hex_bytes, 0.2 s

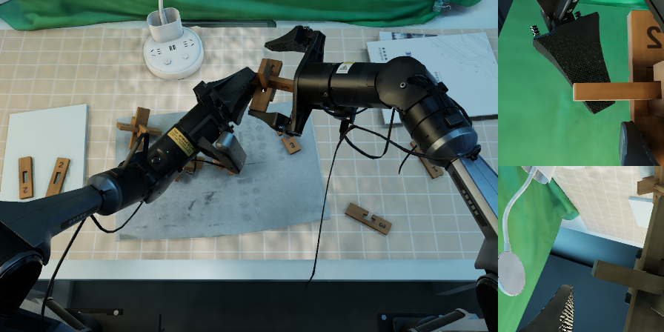R 26 569 377, -74 54 41, -24 35 -90, 100. L -3 586 386, 72 -16 68, 19 98 3, 24. Camera 855, 0 92 38, 100 0 0

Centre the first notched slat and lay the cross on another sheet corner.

80F7C880680080080000F7FE8047FF800800800FFF
